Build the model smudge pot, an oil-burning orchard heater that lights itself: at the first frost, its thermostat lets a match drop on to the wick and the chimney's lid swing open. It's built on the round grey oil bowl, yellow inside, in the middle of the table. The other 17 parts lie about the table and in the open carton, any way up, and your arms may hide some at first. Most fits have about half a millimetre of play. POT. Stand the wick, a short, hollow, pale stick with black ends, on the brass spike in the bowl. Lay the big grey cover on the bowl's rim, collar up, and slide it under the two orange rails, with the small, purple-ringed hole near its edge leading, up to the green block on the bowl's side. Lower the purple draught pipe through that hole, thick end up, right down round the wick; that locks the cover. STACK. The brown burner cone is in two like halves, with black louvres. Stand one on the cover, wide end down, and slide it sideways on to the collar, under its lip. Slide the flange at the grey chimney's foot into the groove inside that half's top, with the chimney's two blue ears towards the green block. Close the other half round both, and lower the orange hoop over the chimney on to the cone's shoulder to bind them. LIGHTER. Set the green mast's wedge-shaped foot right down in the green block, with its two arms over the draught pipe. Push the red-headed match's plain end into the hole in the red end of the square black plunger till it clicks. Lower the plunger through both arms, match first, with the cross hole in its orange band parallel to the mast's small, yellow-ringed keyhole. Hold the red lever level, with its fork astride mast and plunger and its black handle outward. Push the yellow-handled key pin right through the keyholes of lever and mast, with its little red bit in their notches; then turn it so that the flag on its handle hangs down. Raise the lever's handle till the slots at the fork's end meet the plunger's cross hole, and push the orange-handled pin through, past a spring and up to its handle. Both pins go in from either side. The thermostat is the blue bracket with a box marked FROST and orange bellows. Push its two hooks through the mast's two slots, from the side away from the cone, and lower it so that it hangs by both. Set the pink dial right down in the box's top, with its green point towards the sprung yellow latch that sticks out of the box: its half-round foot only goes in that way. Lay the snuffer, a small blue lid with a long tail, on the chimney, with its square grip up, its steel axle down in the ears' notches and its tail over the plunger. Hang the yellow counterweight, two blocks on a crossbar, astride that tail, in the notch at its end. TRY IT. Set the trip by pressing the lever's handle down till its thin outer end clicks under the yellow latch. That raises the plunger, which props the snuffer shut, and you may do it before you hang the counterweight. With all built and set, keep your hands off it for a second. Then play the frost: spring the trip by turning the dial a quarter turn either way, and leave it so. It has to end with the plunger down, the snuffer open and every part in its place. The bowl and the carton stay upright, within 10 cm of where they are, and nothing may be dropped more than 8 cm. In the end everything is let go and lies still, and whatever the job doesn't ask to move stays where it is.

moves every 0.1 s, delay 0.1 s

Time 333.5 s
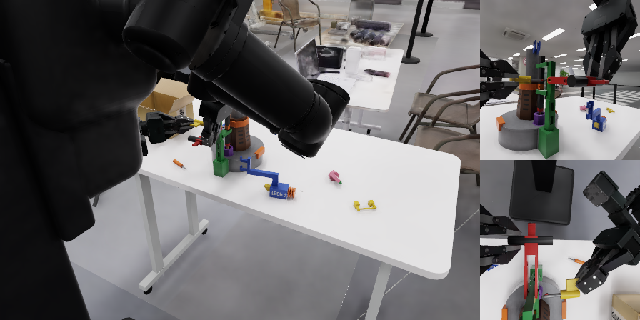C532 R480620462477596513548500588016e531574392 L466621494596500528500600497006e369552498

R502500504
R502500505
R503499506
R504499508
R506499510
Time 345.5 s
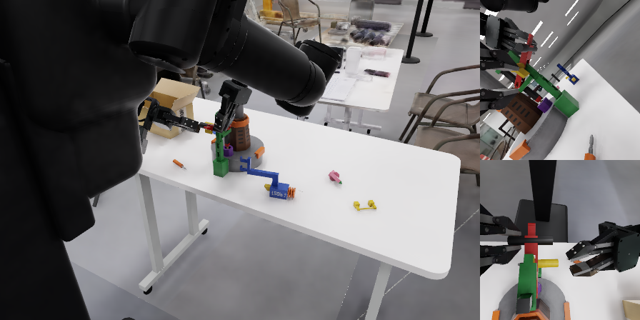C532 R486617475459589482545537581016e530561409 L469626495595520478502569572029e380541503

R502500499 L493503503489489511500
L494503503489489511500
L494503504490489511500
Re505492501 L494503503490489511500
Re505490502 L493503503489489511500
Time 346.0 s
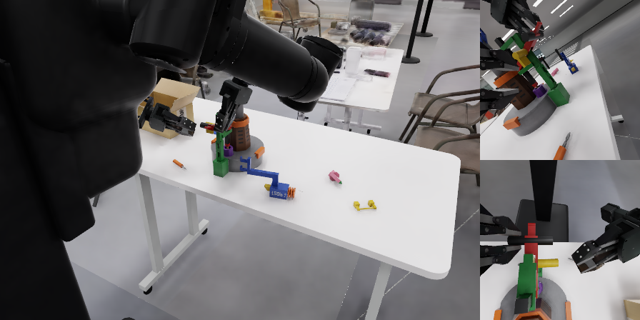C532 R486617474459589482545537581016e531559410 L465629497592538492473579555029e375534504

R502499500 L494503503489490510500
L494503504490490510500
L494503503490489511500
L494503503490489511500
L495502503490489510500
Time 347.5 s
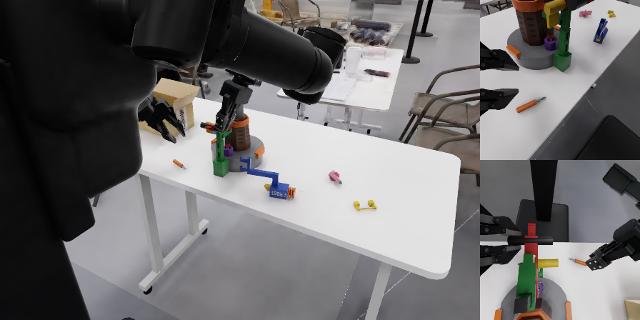C532 R487617474459590482545537581016e533556410 L452639502550587500416548474029e371525503

L496504504491489511500
L495504503490489511500
L495505503490489511500
L495505504490489511500
L495505503490490511500
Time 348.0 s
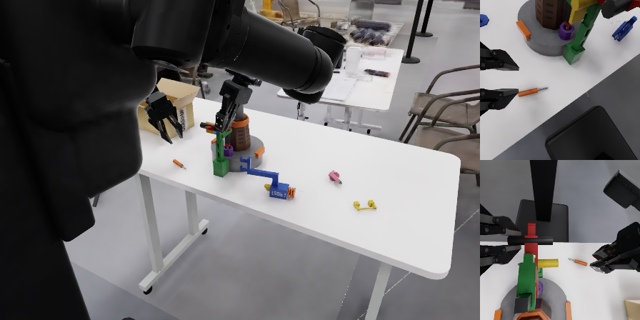C532 R487617474460590482545537581016e533556410 L449642503531594491417523450029e375525504

L495506504490490511500
L495506503491489511500
L496508502493491509500
L498510500495495506500
L499510500496496504500
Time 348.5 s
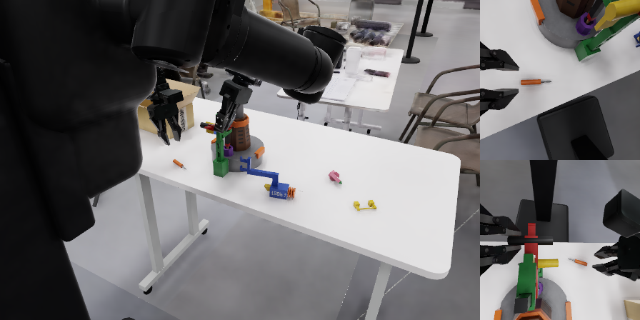C532 R487617474460590482545537581016e533556410 L446645504519597482423503437029e380526505

L500506499497497503500
L500506499
L501507498
L501508498499499500500
L502507498
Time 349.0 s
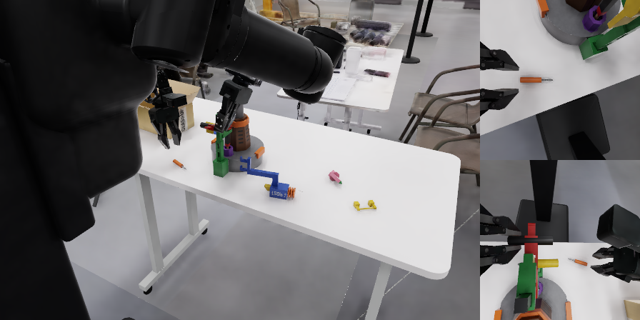C532 R487617474460590482545537581016e533556410 L446648504517597480425499434029e382529505

L501504499
L501501498
hold
hold
hold
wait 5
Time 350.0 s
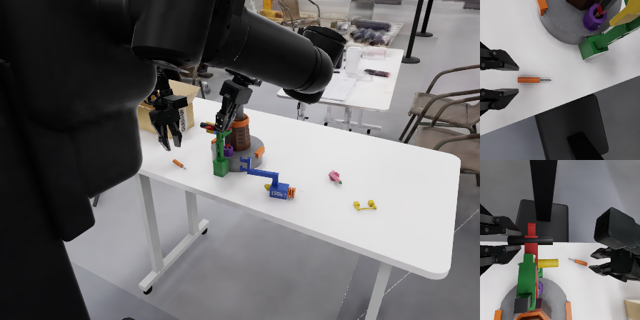C532 R487617474460590482545537581016e533556410 L446649503517596480425499434029e384530505

L501507499
L502513498499500501500
L503518496
L504520496
L503519495
L502516496
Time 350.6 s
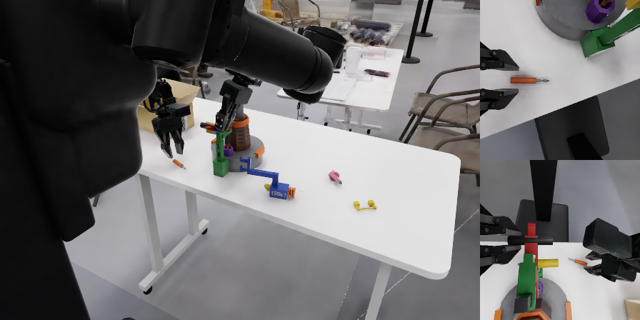C532 R487617474460590482545537581016e533556410 L448658502516596479425498434029e387535505

L502511497
L501508498
L501505499
L501503500
L501501501500500500471
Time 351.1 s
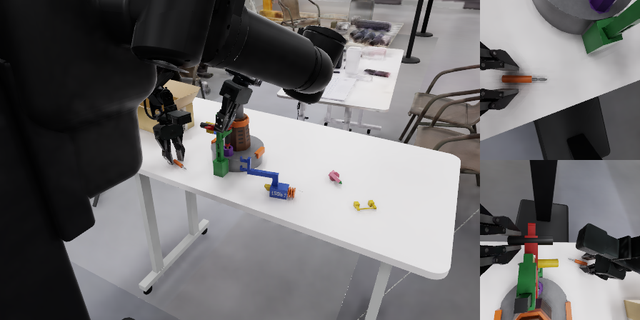C532 R487617474460590482545537581016e533556410 L448661501516596479425498434029e389538504

L501500501500500500471
L500500500500500500482
L500500500500500500490
L500500500500500500490
L500500500500500500490
L500497500
L500493500
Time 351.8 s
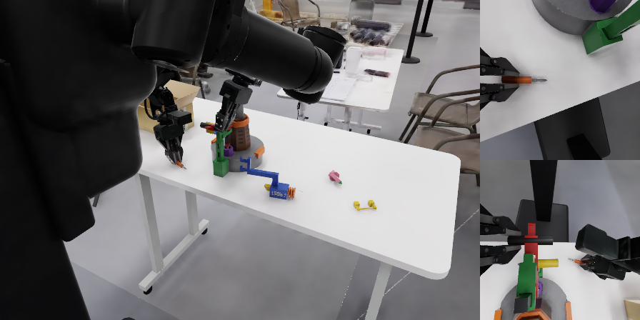C532 R487617474460590482545537581016e533556410 L448661501516596479425498434012e389537504

L500485501
L499479502
L500485502
L500494502
hold
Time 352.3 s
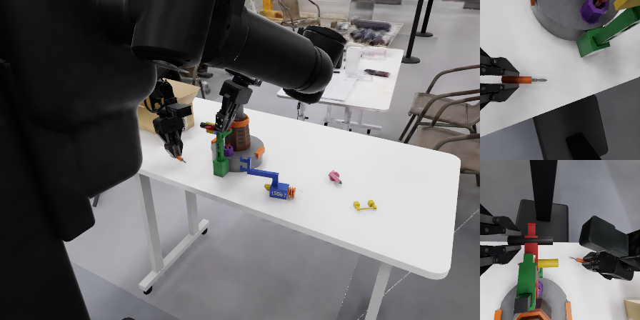C532 R487617474460590482545537581016e533556410 L449655501516596479425498434012e388533505

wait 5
L505493502498498501490
L510486503496496503490
L522475508495492505490
L528468509493490507490
L532464511492490506490
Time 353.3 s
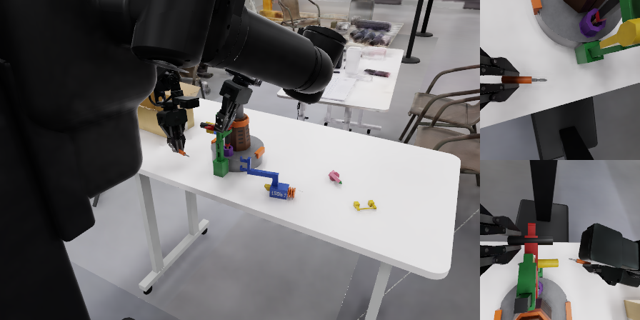C532 R487617474460590482545537581016e533556410 L453646502510595471434484427012e392531505

L532464511492489506490
L531465511492489507490
L532465510492490506490
L531471507494492505490
L530477503495493504490
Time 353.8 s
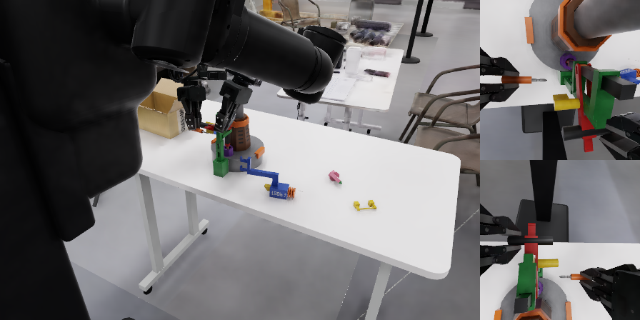C532 R487617474460590482545537581016e533556410 L467630505505590457451465420012e403527504

L522487499497496502490
L514495499
L508499497
L507498497499499501490
L505499498
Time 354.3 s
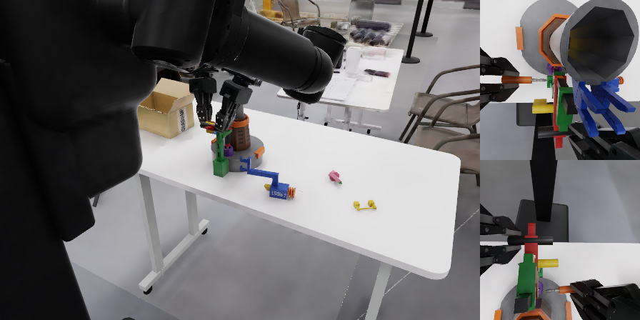C532 R487617474460590482545537581016e533556410 L474626505504589455456461419012e410526503

L503500499
hold
hold
hold
hold
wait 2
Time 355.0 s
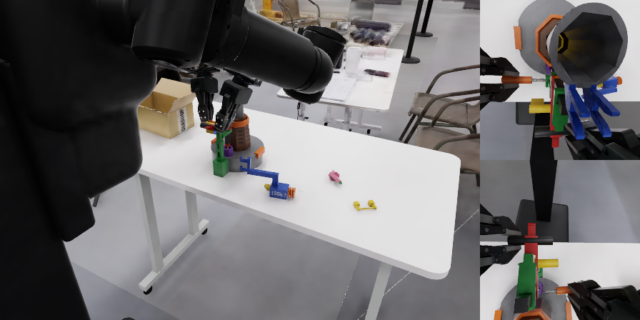C532 R487617474460590482545537581016e533556410 L475626504504589455456461419012e411526502

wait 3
L501501500500501500490
L502501500
L503501499
L504500498
L504500497
L505500497
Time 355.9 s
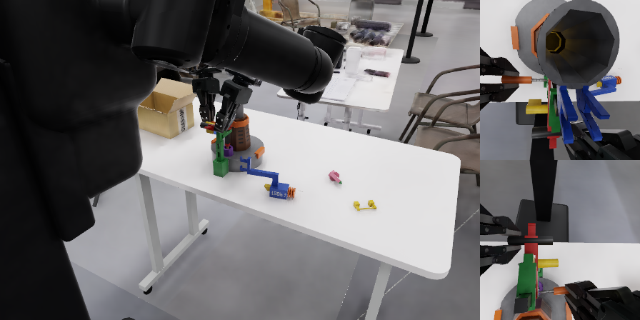C532 R487617474460590482545537581016e533556410 L476626503504589454455461420012e412527502

L505500498
L505500498
L505500498
L503501499
hold
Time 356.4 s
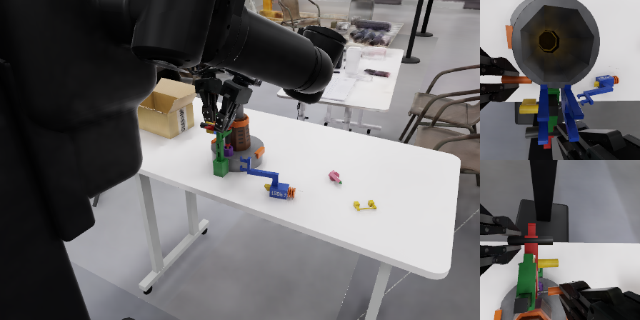C532 R487617474460590482545537581016e533556410 L478626502504589455455461420012e414527501

hold
hold
R500501500502500499514 L502499499
R500502500504500498500 L503498498
R499502499504500498500 L503497498
R499502498504500498494 L503496498
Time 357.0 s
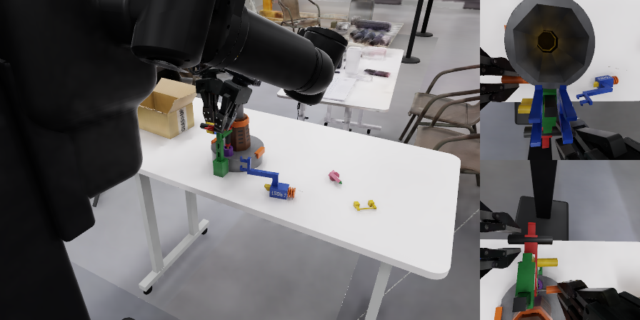C532 R487617474461591485546533583028e533556409 L478626502504589455456461419012e415527501

R500502499502500499492 L504496498
R500501499501500500494 L505497498
L505497499
L504498499
R500501500500500500480 L505498498
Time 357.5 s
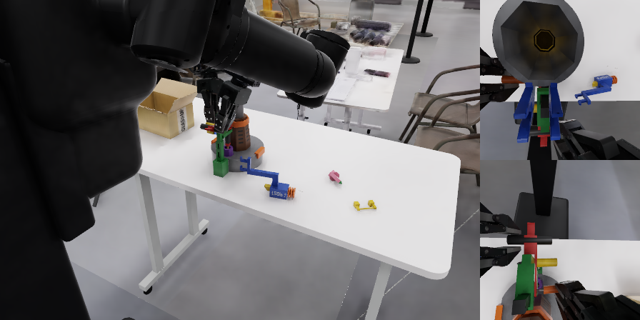C532 R487617474462592487546531583018e534557408 L480625501503589455455461419012e416527501

R500501500500500500480 L505498497
R500500500499500500485 L505499497
R500500500499500500485 L505499498
R500500500498500501485 L505500498
L504500498
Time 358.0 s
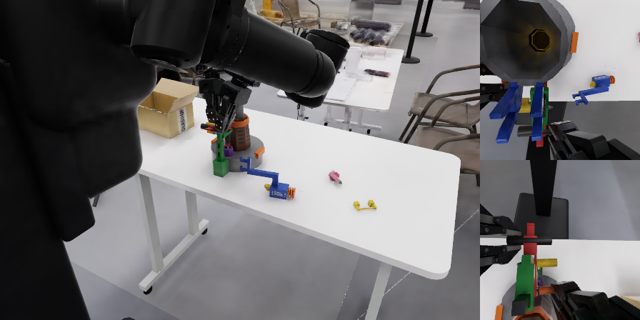C532 R487617474461591486546532583016e534557409 L481626501504589455455461419012e416527500

R500500500498500501490 L503500498
L502500499e498506500
Le498505501
hold
hold
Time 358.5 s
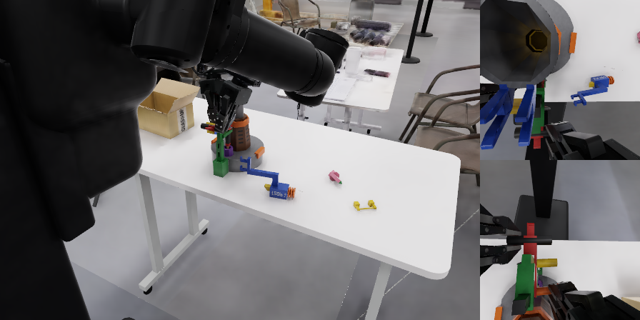C532 R487617474461591485545533583016e533556409 L482626500504589455455461419012e417529500

hold
hold
hold
R500500500499500500514 L501499500500501500514
R500500500499500500509 L500499500500501500509
R500499500500500500507 L500500500500500500506
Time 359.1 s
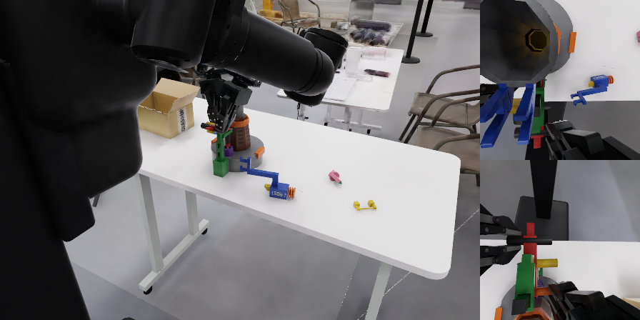C532 R487618474461591484545534582023e533556409 L482626500504589454455461420020e417529500

R499497501
R499498501
hold
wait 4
R503494500 L499495503
R506489500 L499490505
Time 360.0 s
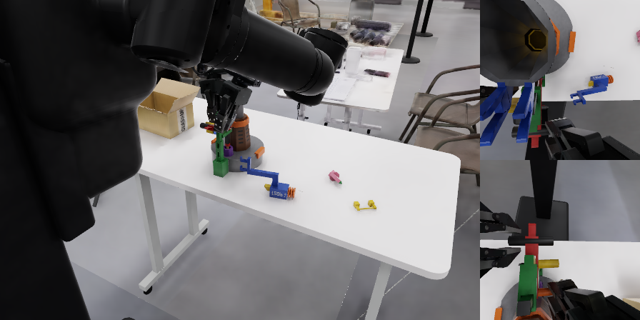C532 R487616474461590484545534582024e535556408 L482625500504589454455461420020e415528501

R517486493 L497483505499497497500
R525486485 L494481504498494495500
R529492479500503502508 L490483501497490492500
R527497475500505503508 L489486496496488490500
R517501482500504502506 L492491496496493494500
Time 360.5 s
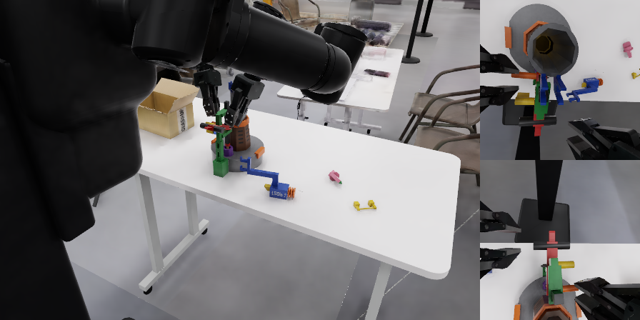C532 R497611467458590486547535581030e540554401 L479618501519586453462462416020e404526504

R509501489500507506500 L492495495496492493500
R507500491500511510500 L491497492495489490500
R509502491500515511500 L485513493494487490500
R506502492500516512500 L487527492494488490500
R503502495499509508500 L490522492496493495500
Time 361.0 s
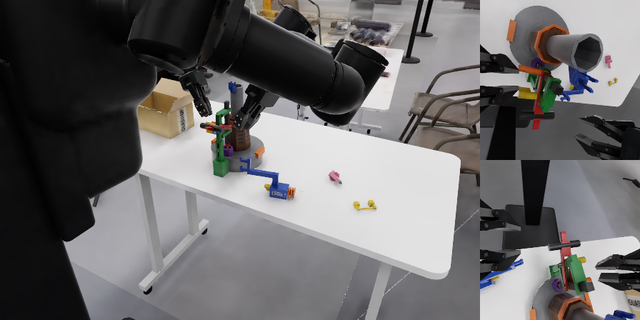C532 R501610463443582496556543571031e543558389 L475621500541578453472462412020e387530505

R503502496499507506500 L491524493497495497500
R503501496500509507500 L496528494497494494500
R505502495500511508500 L490537494496493495500
R504502495500511508500 L489538494496493495500
R503501495500511508500 L490538494496492495500
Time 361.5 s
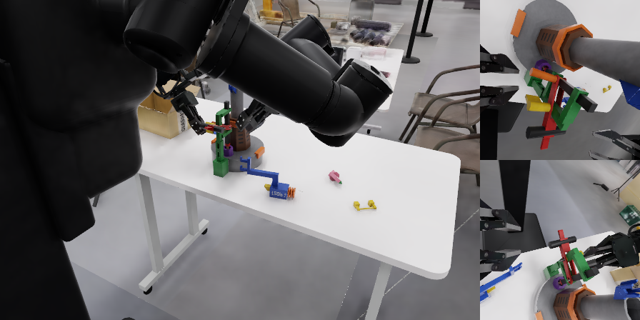C532 R502610462432573507561551561031e542565380 L471637498555570455479459411020e380542503

R504501494499511509500e498507482 L489539494496492495500
R505502494499513510500e497509479 L491534494497493496500
R508502494500515511500 L492531495497494496500
R507502493500516512500 L496517496498497497500
R507503493499516513500 L497507496
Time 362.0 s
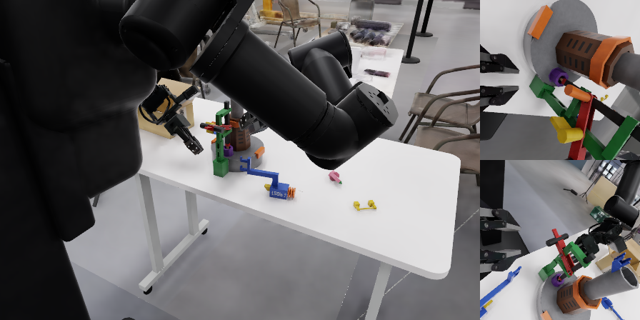C532 R505610459423559525563563546031e537572370 L467651496563565458485457411020e377551500

R505502494499516513500 L502499498
R505502494499516513500 L502499499
R504502493500516513500 L502499499
R505502493500516513500e483514476 L501499499
R505502493500516513500e483512476
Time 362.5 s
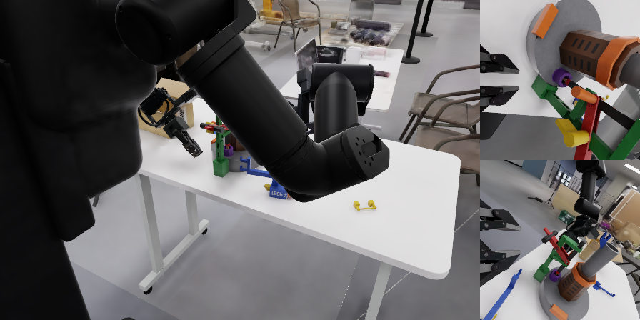C532 R507609457422541547557577529031e528581360 L468650496563565458484457411020e377552499

R508503493499516512500
R506502494499516513500
R505502494500516513500
R506502494500516513500e475511480
R506502493500516513500e477508479
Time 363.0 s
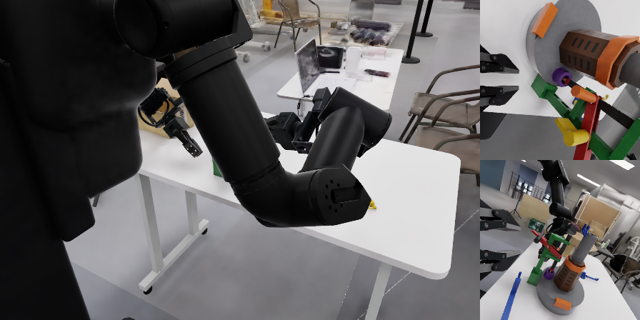C532 R510609455429525566546587517031e516588353 L468650496563565457484457411020e377552499

R508504492499516512500
R506503493499516513500
R506503493499516513500
R506503493500516513500e476502478
R506513493500516513500e482497473
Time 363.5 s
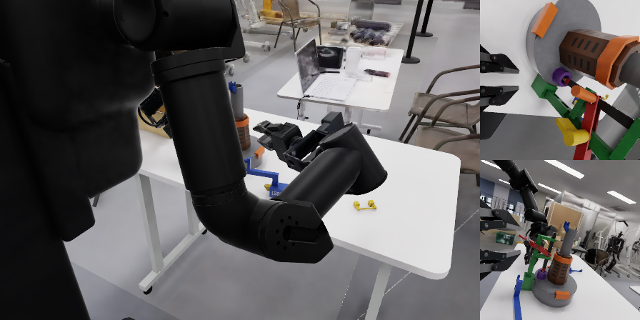C532 R514607453447510584529595507031e503592346 L468650496563565457484457411020e377552499

R505528490497514512500
R503535491498511510500
R504537493499509508500
R503538494499508507500
R502538495499508507500e495499495
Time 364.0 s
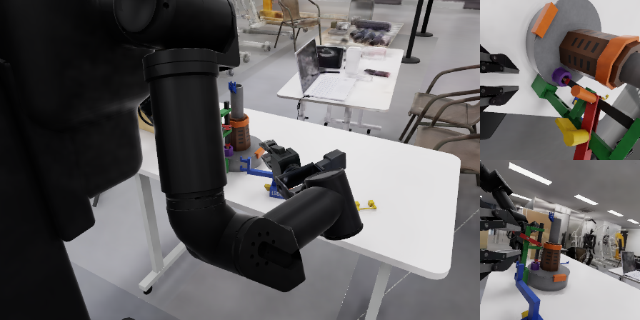C532 R517623450463504593514599502031e495592340 L468650496563565457484457411020e377552499

R502539495499508507500e498499497
R501537493499506506500
R500526495499504504500
R500520500499504503500
R501518503500504503500
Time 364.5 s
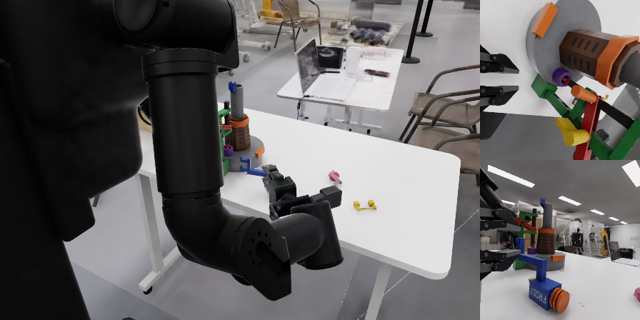C532 R518637448473501596505600500031e493592341 L468650496563565457484457411020e377552499

R500518503500503503500e504501504
R500515502499502502500e507500502
R499512501499501501500
R500509501500502501500
R500507503
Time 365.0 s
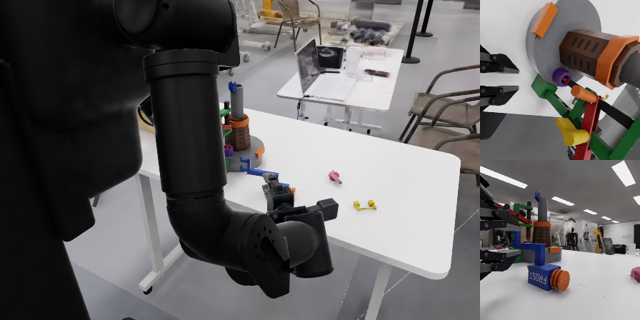C532 R519644449478500598502600500031e494593343 L468650496563565457484457411020e377552499

R498506505
R498504507e506500502
R498504506500501501500e507499501
R498504502
R499503500
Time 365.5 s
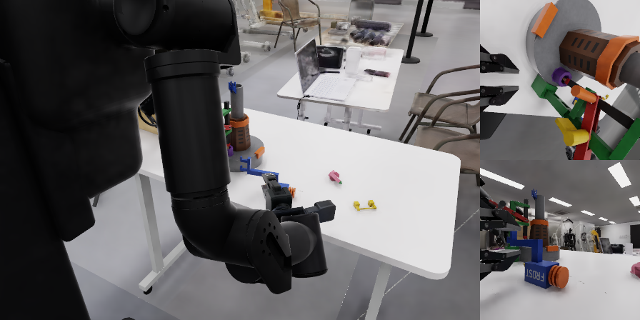C532 R518645452479499598500600501031e495593344 L468650496563565457484457411020e377552499

hold
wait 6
R499501504499499500500
R497502509
R496501516
R494501521
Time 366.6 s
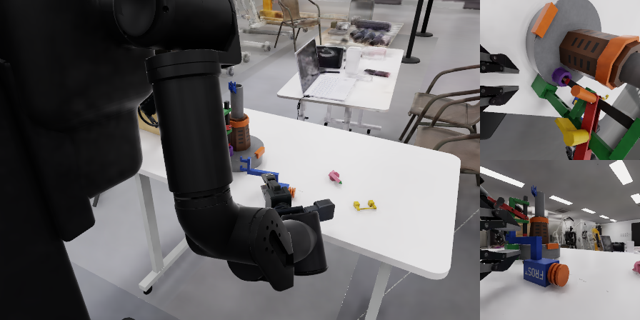C532 R518647454479501598500600499031e496594346 L468650496563565457484457411020e377552499

R494499520
R495499517
R496500512e506500504
R497500509e507499501
R497501504
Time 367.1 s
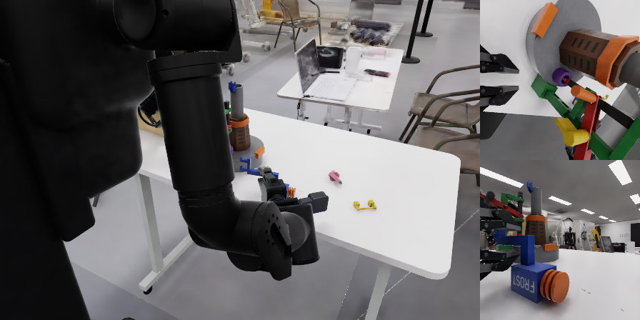C532 R516646462479501598500600500031e496595351 L468650496563565457484457411020e377552499

R498500503
R499500502500500500469
R500500501500500500469
R499499501500500500480
R499501500499500500487
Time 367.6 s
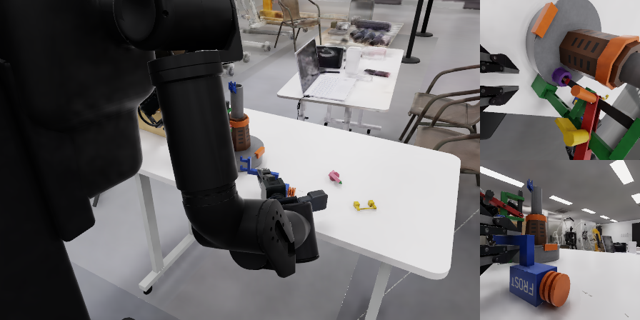C532 R516646463478501598500600499014e497595351 L468650496563565457484457411020e377552499

R499501500500500500487
R499500499500500501487
R499497500
R499494500
R499485500
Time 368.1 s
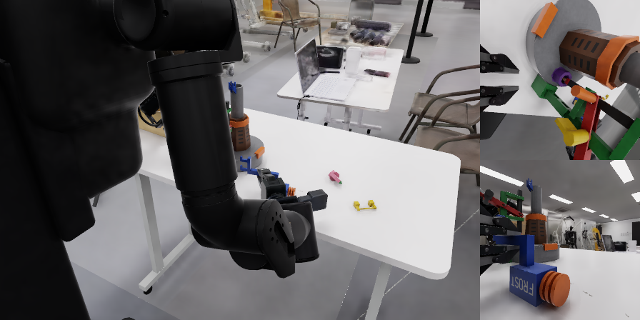C532 R515646462478502598500600498014e497594350 L468650496563565457484457411020e377552499

R501477500e503495485
R502482500e505496489
R500494499
R499498501
R500497501
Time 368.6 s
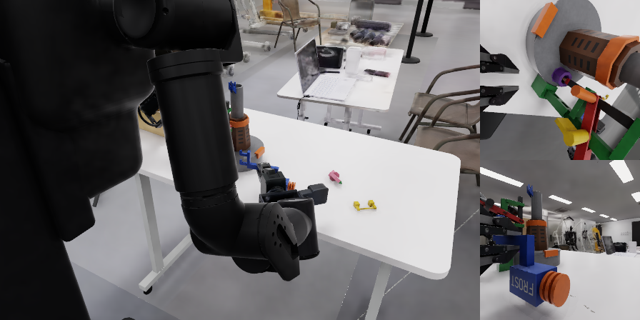C532 R515641462478502598500600498014e498594347 L468650496563565457484457411020e377552499

R501496501
R501497501
hold
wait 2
R503499489
R506499478
